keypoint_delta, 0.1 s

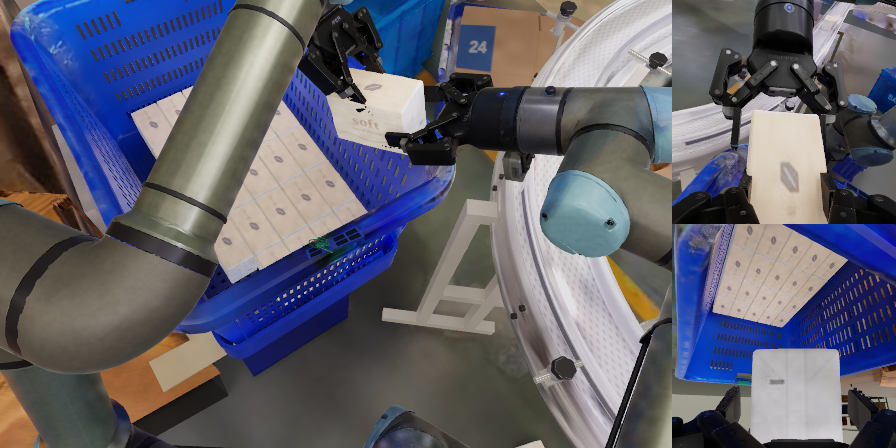R 92 535 458, -77 47 43, -49 -1 -87, 88. L 50 515 481, 59 65 -49, -54 -14 -83, 54. Camera 987, 0 88 48, 100 0 0

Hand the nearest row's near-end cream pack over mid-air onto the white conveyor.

R498502501498500495502500503 L500500500510503516490498485
